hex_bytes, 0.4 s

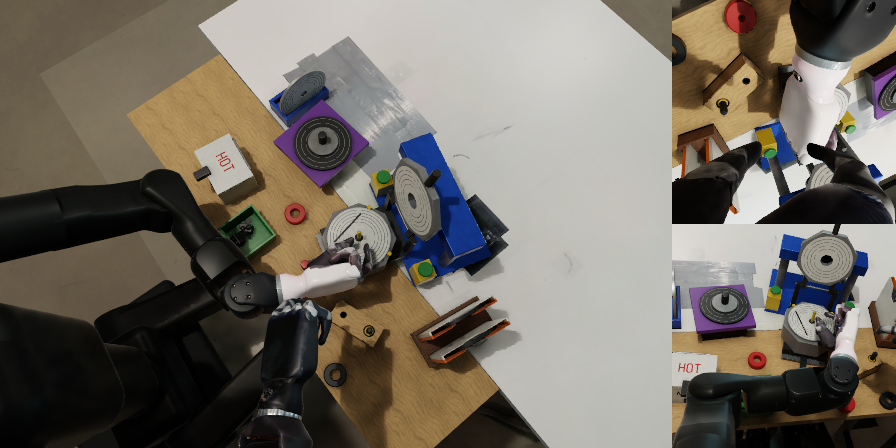R -47 691 53, 22 89 40, -32 -32 89, 32, tips -19 82 182, -20 131 191, -27 87 128, -44 92 126, -64 97 121. L 31 806 192, 40 26 88, 91 0 -42, 20, tips -2 105 163, -4 151 168, 13 111 115, 30 104 112, 46 110 111. Camera 917, -1 96 27, 100 1 0

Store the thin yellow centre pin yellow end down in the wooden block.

8008008008008008009FB8008008008008008008008008008008008008008008007FD7F089580A80E7F7B8B800800800800800800800800800800800800800800800
